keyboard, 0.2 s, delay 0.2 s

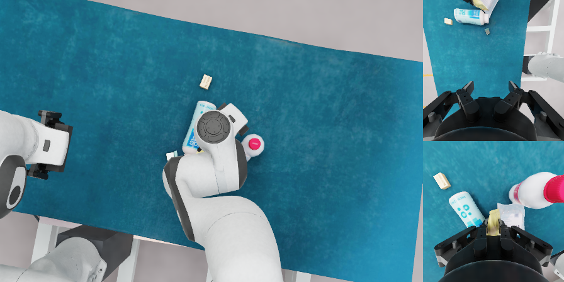R 2 1115 93, 1 100 -1, 68 -1 -73, 23. L -358 892 65, 0 100 1, -18 1 -98, 85. Camera 1198, 0 100 9, 100 0 0

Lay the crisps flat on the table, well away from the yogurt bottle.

R> r11 x23
